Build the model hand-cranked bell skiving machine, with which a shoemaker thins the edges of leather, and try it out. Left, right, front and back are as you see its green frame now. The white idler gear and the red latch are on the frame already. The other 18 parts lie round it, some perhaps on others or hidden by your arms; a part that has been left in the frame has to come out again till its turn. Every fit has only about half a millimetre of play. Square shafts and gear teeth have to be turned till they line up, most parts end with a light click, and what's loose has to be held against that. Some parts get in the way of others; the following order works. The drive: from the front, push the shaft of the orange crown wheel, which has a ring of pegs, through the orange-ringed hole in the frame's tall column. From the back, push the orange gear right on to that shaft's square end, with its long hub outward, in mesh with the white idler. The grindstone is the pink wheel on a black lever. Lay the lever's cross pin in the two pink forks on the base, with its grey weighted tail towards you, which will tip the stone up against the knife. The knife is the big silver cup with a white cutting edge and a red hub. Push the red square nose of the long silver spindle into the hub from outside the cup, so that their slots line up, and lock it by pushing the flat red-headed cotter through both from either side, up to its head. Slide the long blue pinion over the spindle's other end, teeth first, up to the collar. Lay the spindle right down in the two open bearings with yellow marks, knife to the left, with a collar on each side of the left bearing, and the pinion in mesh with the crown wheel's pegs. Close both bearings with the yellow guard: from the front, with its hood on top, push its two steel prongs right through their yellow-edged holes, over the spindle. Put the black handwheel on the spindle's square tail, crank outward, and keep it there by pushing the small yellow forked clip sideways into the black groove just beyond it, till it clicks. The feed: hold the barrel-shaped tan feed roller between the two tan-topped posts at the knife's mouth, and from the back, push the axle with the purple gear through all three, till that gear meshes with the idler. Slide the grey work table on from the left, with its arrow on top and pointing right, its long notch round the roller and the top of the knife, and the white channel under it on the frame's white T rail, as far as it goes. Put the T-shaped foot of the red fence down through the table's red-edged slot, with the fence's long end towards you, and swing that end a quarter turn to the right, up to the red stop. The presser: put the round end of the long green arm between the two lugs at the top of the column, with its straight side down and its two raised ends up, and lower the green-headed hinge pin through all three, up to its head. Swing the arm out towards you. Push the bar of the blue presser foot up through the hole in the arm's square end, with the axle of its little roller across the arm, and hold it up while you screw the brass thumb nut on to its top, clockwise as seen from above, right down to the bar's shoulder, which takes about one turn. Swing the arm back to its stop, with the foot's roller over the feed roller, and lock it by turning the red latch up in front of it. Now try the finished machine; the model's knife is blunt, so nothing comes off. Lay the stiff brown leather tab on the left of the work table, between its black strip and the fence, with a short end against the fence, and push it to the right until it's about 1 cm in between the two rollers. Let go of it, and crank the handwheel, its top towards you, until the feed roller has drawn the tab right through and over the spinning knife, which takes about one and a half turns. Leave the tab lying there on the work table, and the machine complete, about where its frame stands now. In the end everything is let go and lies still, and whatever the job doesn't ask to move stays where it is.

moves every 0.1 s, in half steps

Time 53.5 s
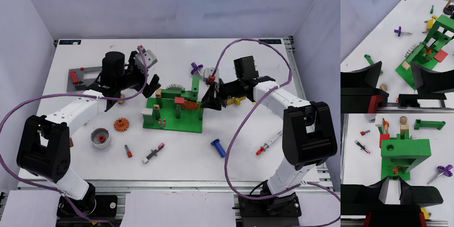C561 R524707377414549513515501599025 L481692399567543560561513422084

R494482506505498503500 L446546506441470527500
R494484506505498503500 L442544497443470528500
R494488506 L438540488442470529500
R496492503 L435536482444470530500
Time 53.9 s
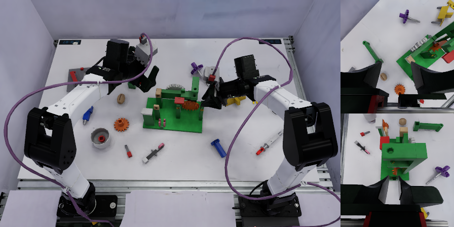C561 R524706378413548514515500599025 L475695401553563556569505428084

R496494503 L432536471445470533500
R496496503 L429536463445472533500
R497496501 L427538450444472535500
R496498500 L423538445445474536500
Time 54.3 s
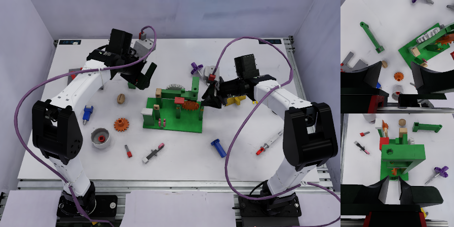C561 R523705378413548514515499599025 L468698399536581546576502436084

L422544435445476536500
L423548429445478536500
L427560425446480534500
L433570423450482532500
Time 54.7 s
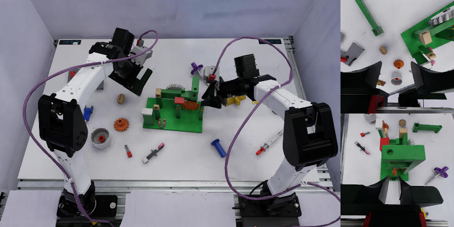C561 R523705378413548514515499599025 L459705392519594529581502441084

L444564432458484527500
L449568435465488522500
L454574435467490518500
L458580435468490516500
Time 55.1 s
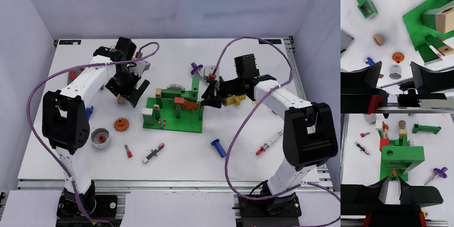C561 R523705378413547514515498599025 L454714384509598516582501443084

L466568446473490515500
R501504498 L475548463481492510500
L478542469484492507500
L481536473487494507500
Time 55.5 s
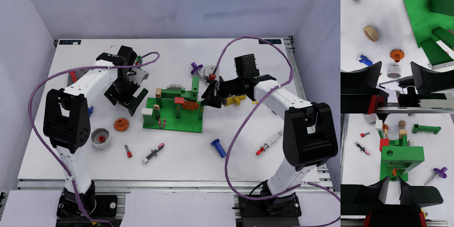C561 R523705378413547514515498599025 L451720379505600509583501444084

L482536471487494507500
L481532473487494507500
L484530475488494505500
L483528477488494505500
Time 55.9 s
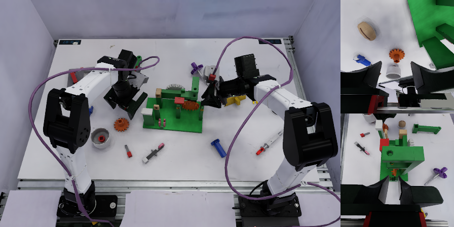C561 R523705378413547514515498599025 L450723377503600506583501444084

L484530475488494505500
L484528475488494505500
L485526478488494505500
L486520481488494505500
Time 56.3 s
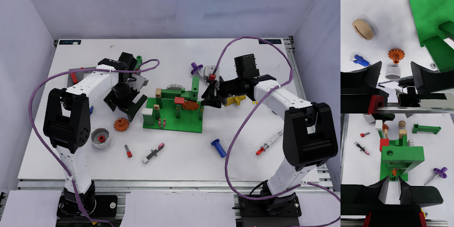C561 R523705378413547514515498599025 L449725375502600505583501444084

L486516483489494503500
L486514483491494504500
L488512484491494504500
L488512484491494504500
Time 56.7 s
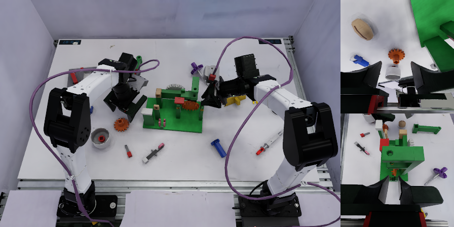C561 R523705378413547514515498599025 L449725375502600504583501445084

L488512484492494502500
L490510485492496502500
L494504490
L498500495
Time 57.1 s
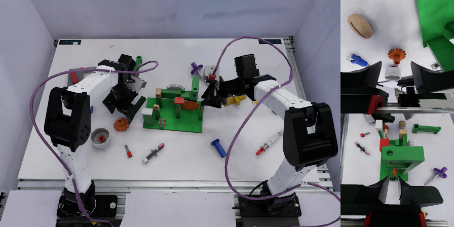C561 R523705378413547514515498599025 L448727374501600502585500447084

L502498497
L502496497
hold
hold
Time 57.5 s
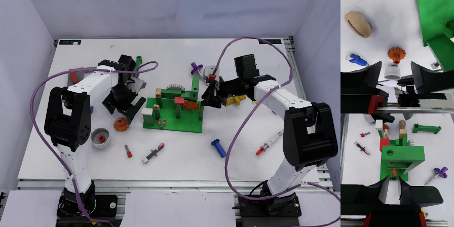C561 R523705378413547514515498599025 L447727374500600501585500447084

L503498502
L503498504
L503498504
L503498504
L503498504
L503498504
L501498503
L501498503
L501498503
L501498503
L501498503
L501498503
L500508500
L497520498497500501500
L497522498
L496522495
L497520494
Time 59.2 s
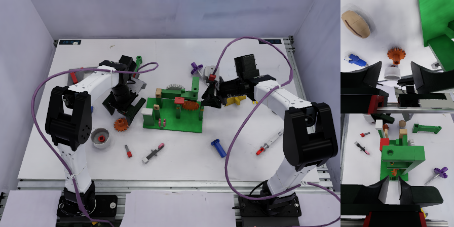C561 R523705378413547514515499599025 L447728373500600499585500447084

L497516494
L497514494
L497514494
L496522491
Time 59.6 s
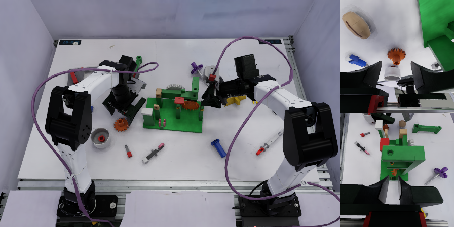C561 R523705378413547514515499599025 L447728374500600500585500447084

L495530488
L495538488
L494536490
L497534494
